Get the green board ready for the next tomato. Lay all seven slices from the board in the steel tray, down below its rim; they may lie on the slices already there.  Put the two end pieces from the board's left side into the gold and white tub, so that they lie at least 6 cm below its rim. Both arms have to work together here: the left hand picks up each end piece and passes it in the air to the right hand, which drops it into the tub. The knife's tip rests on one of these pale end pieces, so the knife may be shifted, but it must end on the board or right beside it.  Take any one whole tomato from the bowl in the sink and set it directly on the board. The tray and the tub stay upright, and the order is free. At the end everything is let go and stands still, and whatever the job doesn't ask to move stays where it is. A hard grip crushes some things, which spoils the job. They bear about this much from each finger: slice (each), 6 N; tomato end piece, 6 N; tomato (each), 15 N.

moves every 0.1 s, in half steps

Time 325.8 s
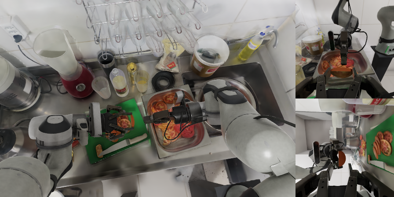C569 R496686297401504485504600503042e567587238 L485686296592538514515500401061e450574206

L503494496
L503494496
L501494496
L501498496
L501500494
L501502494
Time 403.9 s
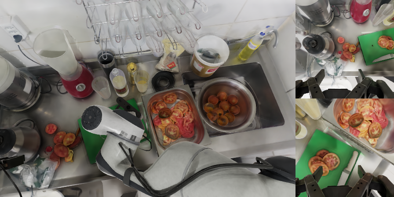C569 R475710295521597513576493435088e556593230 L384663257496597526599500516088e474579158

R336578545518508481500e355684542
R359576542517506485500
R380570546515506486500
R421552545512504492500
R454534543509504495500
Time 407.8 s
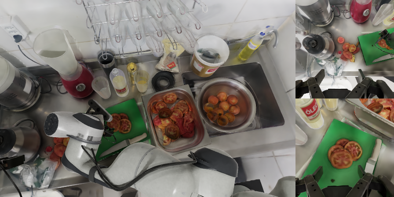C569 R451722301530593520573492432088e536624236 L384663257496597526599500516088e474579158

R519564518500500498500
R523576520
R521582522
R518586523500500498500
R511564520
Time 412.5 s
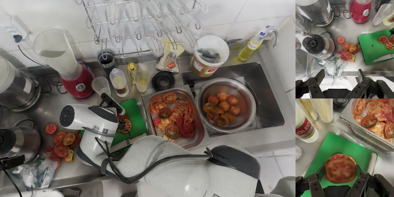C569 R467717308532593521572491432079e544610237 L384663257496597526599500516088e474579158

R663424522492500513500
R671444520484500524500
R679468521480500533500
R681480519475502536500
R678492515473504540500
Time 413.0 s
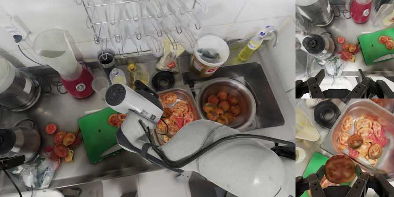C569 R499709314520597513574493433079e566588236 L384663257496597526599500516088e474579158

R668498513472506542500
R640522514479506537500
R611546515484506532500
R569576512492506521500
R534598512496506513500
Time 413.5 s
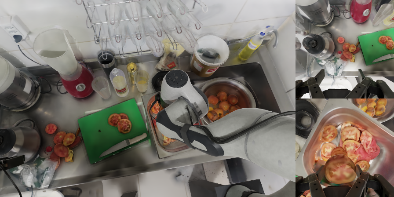C569 R525716315503600500575498433079e581580237 L384663257496597526599500516088e474579158

R509604516499506508500
R494606521501506506500
R487578528501506504500
R484550532501506504500
R484522534501506504500
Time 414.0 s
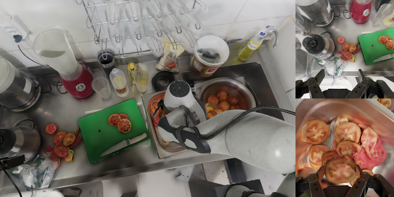C569 R528731313503600499575497433079e575584242 L384663257496597526599500516088e474579158

R480504535501506506500
R480498535501506506500
R480500535501506506500
R485504530
R490508521
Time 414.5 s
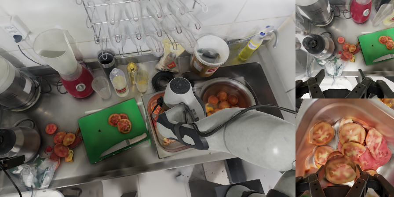C569 R526730317500600500573500432079e575585243 L384663257496597526599500516088e474579158

R496510510
R498508502
R500504498
R501498496
R501494496
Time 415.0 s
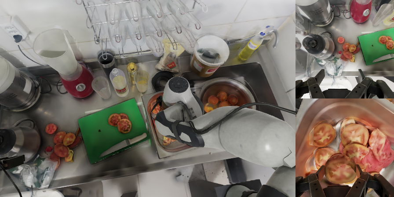C569 R526732318500600500573500431079e573586244 L384663257496597526599500516088e474579158

R501494496
R501494496
R501494496
R501494496
R501494496
R501494496
R501494496
R501494496
R501494496
R501496494
R503498494
R503500494
R505500495
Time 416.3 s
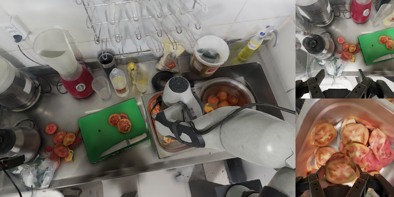C569 R525731318500600500573500432079e573586244 L384663257496597526599500516088e474579158

R505500497
hold
hold
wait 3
R502500502500500500510
R502500502500500500510
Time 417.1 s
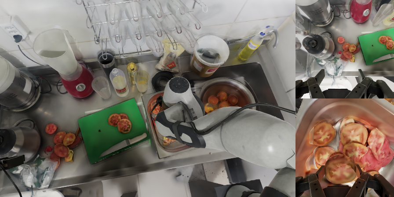C569 R526731317500600500573500432084e574586243 L384663257496597526599500516088e474579158

R502500502500500500509
R502500502
R502502502
R502502502
R500502500
R500502500
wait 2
R496472499
R494444499502498502500
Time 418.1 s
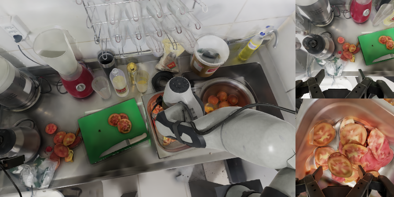C569 R526730318500600500573500432088e575585243 L384663257496597526599500516088e474579158

R481398495
R469362491503496505500
R429366478505494505500
R396386466509494508500
R365434456509496506500
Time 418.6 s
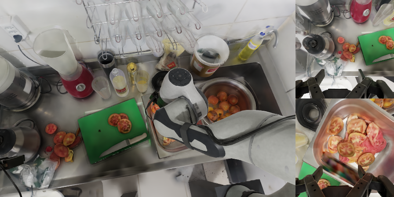C569 R517711315494600500575504434088e583579235 L384663257496597526599500516088e474579158

R346478453510496504500
R337512456510496504500
R332532463510496504500
R336562476511496506500
R339588480512496510500
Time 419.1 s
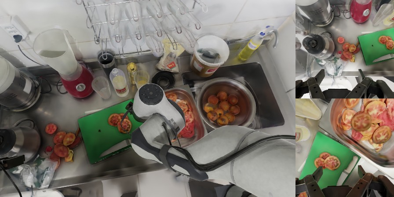C569 R490706302488599503578511438088e577580232 L384663257496597526599500516088e474579158

R368604491510498512500
R395610496508498512500
R432582506505502507500
R455550513
R467524515
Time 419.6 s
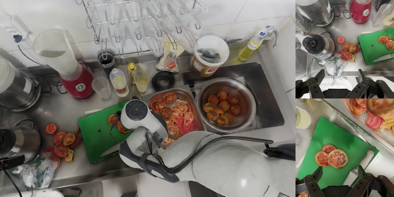C569 R475721299483598507579517441088e563589236 L384663257496597526599500516088e474579158

R474508512
R476506510
R481512507
R487514506
R491514503
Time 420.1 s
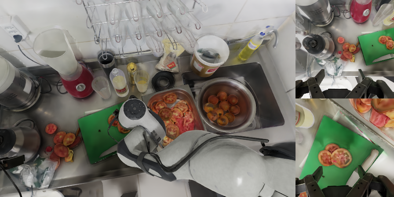C569 R472721300482598508578519441088e562590236 L384663257496597526599500516088e474579158

R496510501
hold
hold
R502494498
R502494498
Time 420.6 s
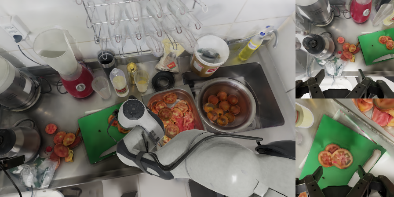C569 R471723301482598508578519440088e561591237 L384663257496597526599500516088e474579158

R504496499
R505496497
R505496497
R505496497
R505496497
R505496497
R505496497
R505496497
R505496497
R505496497
R505498497
R505498497
R505500497
hold
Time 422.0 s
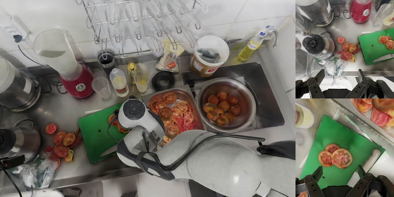C569 R472722300482598508578519440088e561590237 L384663257496597526599500516088e474579158

hold
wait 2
R493522503
R491546505502498498500
R487568506
R480588511
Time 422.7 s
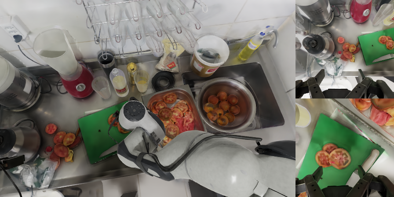C569 R472724299482598507578518440088e561591237 L384663257496597526599500516088e474579158

R475598516
R470602519506498501500
R470578523
R472552522
R474530520
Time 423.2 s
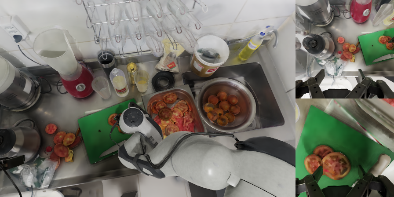C569 R471738299483598509579519441088e554598240 L384663257496597526599500516088e474579158

R477516518
R479512517
R483514515
R486516512
R490516508
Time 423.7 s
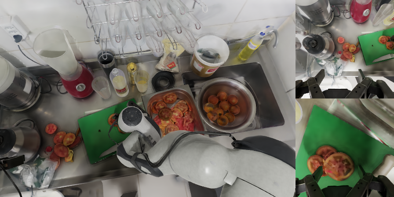C569 R469738301483598510578520441088e553599241 L384663257496597526599500516088e474579158

R493512505
R495506503
hold
R500496498
R502494498
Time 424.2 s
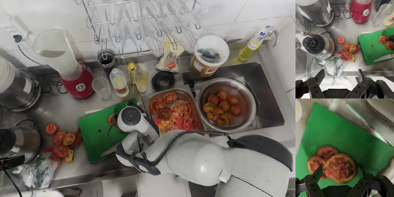C569 R468740302482598510579520442088e552601241 L384663257496597526599500516088e474579158

R503494496
R505494497
R505494497
R505494497
R505494497
R505494497
R505494497
R505496497
R505496497
R505498497
R505500497
R505500497
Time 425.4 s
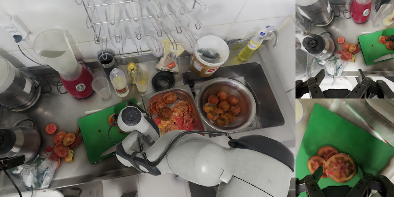C569 R469739301482598510579520442088e552601241 L384663257496597526599500516088e474579158

hold
hold
hold
hold
R498500500500500500490
R500500500500500500490
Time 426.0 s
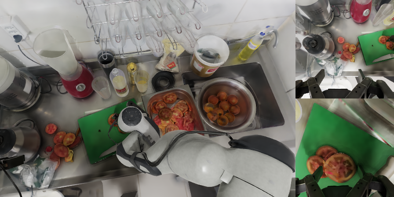C569 R469739301482598510579520442083e552600241 L384663257496597526599500516088e474579158

R500500500500500500490
hold
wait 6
R500478500
R500454500
R506428499
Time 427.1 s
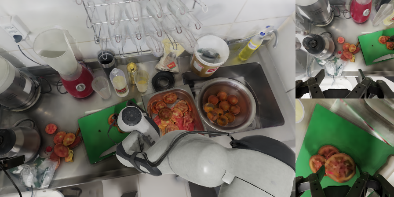C569 R468738301482598510579521442078e553600241 L384663257496597526599500516088e474579158

R516410499
R539388499
R559372498
R596376494499500492500
R626384487500498490500
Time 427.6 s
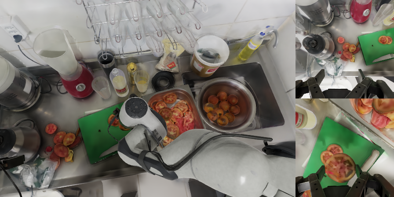C569 R474717301481598508578520441078e565588236 L384663257496597526599500516088e474579158

R655416482498498486500
R674446479497498481500
R682470479496498479500
R684484481496500479500
R681492485495500481500
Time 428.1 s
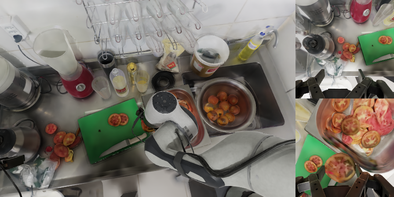C569 R504709297491600503579509440078e584577230 L384663257496597526599500516088e474579158

R679494486495498481500
R656518490495498483500
R633540495496498485500
R593570502500498490500
R561592511503498494500
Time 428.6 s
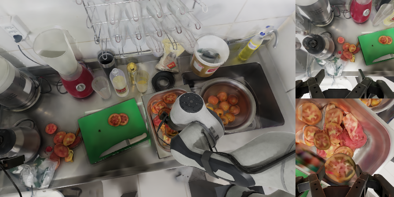C569 R529714293498600497580500440078e594574227 L384663257496597526599500516088e474579158

R533598518507498497500
R516604523505500497500
R505580527
R497552528
R489526527
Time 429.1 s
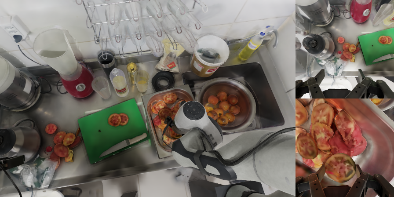C569 R536730293500600498581499441078e586577232 L384663257496597526599500516088e474579158

R483508526
R481502525
R484502524
R486506520
R493508515
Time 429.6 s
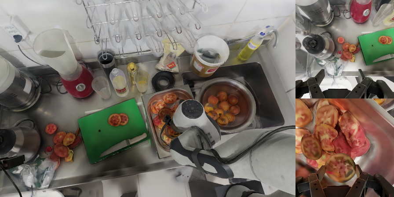C569 R534729295499600499580500441078e585577233 L384663257496597526599500516088e474579158

R497510508
R499508504
hold
hold
R498496498
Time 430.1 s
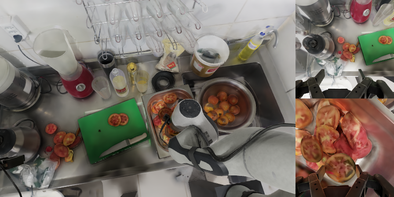C569 R533731296500600500580499440078e583578234 L384663257496597526599500516088e474579158

R499494496
R499494496
R501496496
R501496496
R501496496
R501496496
R501496496
R501496496
R500496498
R502496498
R502496498
R502496498
R502496498500500500510
R503496496500500500510
R505498497500500500510
R505500497
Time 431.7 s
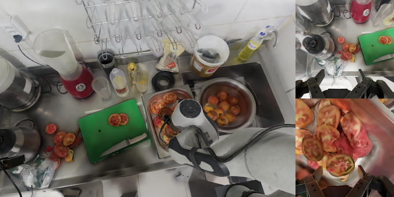C569 R533730296500600500580500440088e583578234 L384663257496597526599500516088e474579158

hold
hold
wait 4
R498474502
R494446501500496498500
R482402501501492496500
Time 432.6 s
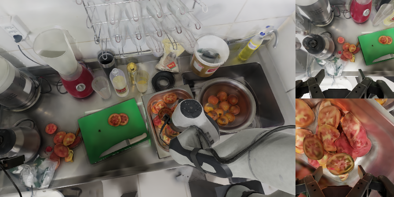C569 R533729296500600500581500441088e585577233 L384663257496597526599500516088e474579158

R469368501501490494500
R430370508503486492500
R396388516504482490500
R365436527504480487500
R346480536505480483500
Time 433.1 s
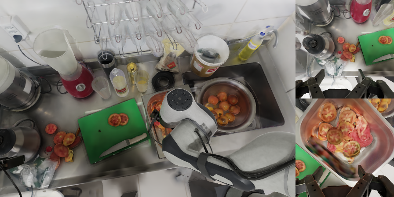C569 R520706295500600501586501449088e594574226 L384663257496597526599500516088e474579158

R334514544505482481500
R329538552506482479500
R324554555504482478500
R322558554503482480500
R322568552503482480500
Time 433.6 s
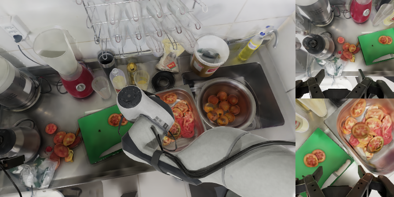C569 R488705301506600505592496461088e571584233 L384663257496597526599500516088e474579158

R323574549501480482500
R330586546501480482500
R336596543501480484500
R359594539500482486500e382666559
R380590536502484488500
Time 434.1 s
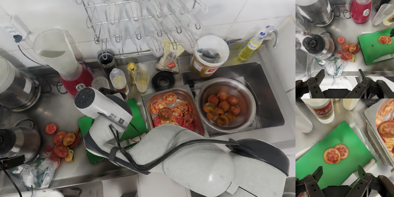C569 R460715305512599507595490471088e549603240 L384663257496597526599500516088e474579158

R422568529502488490500
R458548529501492492500
R483532526499496492500
R499522520499498494500
R501520516499498494500
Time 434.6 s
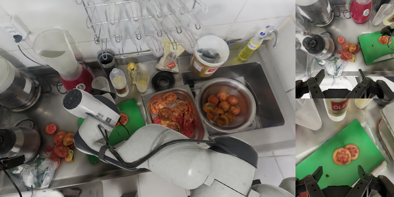C569 R453720308513599508596489474088e542615243 L384663257496597526599500516088e474579158

R502524511499496494500
R501526508
R497522508
R495512505
R496502501
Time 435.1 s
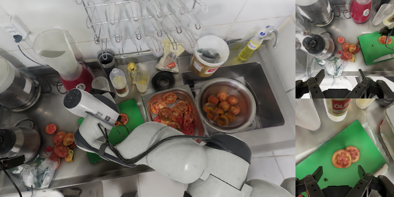C569 R453724309516598508596486475088e542618245 L384663257496597526599500516088e474579158

R498494500
R500492498
R503492496
R505496497
R507496497
R507498497
R507498497
R507498497
R507498497
R507498497
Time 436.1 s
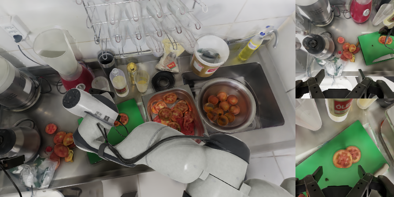C569 R452723309516598508596487476088e541619245 L384663257496597526599500516088e474579158

R505496497
R505496497
R502496498
hold
hold
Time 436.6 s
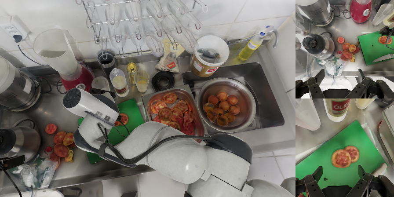C569 R453722309516598507596486475088e542618245 L384663257496597526599500516088e474579158

hold
R496502501
R496502501
R496502501
R496502501
R498502502
R497502504
R503526505
R507548507502502500500
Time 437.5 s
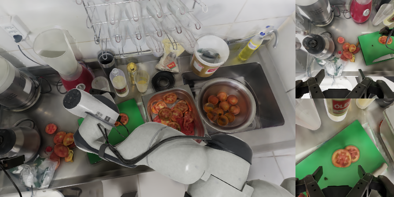C569 R453723309516598508596487476088e542618245 L384663257496597526599500516088e474579158

R510570510
R512584512502504500500
R512588514
R511588516502506500500
R505562515502506500500
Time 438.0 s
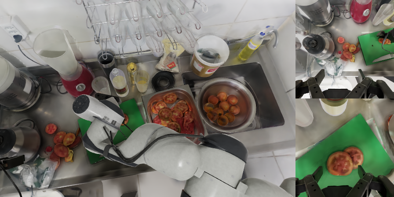C569 R456737309516598508596487476088e541621245 L384663257496597526599500516088e474579158

R502538514502506500500
R496516511502506500500
R494504511502506500500
R494502511502506500500
R494504509
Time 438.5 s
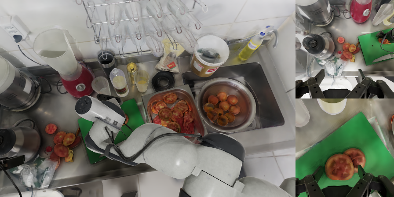C569 R456739310516598509596487474088e540623246 L384663257496597526599500516088e474579158

R495506507
R495506503
R498506502
R500504500
hold
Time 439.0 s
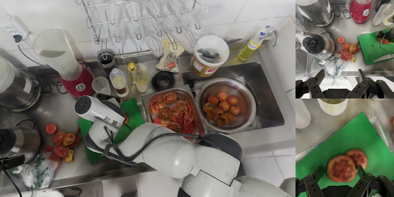C569 R455740311516598509596487473088e539624246 L384663257496597526599500516088e474579158

hold
R502496498
hold
hold
hold
hold
